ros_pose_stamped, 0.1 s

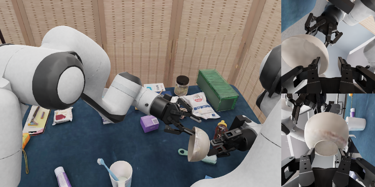R 303 -306 195, -26 96 6, 1 6 -100, 48. L 356 -240 251, -61 -79 -4, 41 -37 83, 38. Camera -152 -30 850, 75 -4 -66, -5 -100 1
right_pose: {position: {x: 0.3028, y: -0.3064, z: 0.1949}, orientation: {x: -0.678, y: -0.100, z: 0.087, w: 0.723}}
right_gripper: {position: 0.0483}
left_pose: {position: {x: 0.3562, y: -0.2404, z: 0.2509}, orientation: {x: 0.722, y: -0.027, z: -0.404, w: 0.560}}
left_gripper: {position: 0.0382}

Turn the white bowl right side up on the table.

right_pose: {position: {x: 0.3020, y: -0.3057, z: 0.1969}, orientation: {x: -0.680, y: -0.100, z: 0.086, w: 0.721}}
right_gripper: {position: 0.0083}
left_pose: {position: {x: 0.3471, y: -0.2478, z: 0.2470}, orientation: {x: 0.725, y: -0.023, z: -0.402, w: 0.559}}
left_gripper: {position: 0.0377}
